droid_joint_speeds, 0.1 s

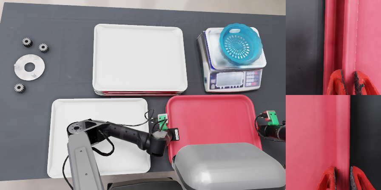R joints 6 84 -46 -40 -51 55, 257 -477 82, 28 -1 -96, -2 -100 0, 10. L joints -3 162 -44 62 87 -112, 267 -40 76, 27 -45 -85, -2 -89 46, 9. Camera 183 206 1010, 27 -14 -95, -7 -99 13

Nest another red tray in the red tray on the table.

[-0.13, 0.05, -0.07, -0.12, 0.09, 0.07, 1.00, 0.10, 0.01, -0.07, 0.08, -0.03, 0.07, 1.00]
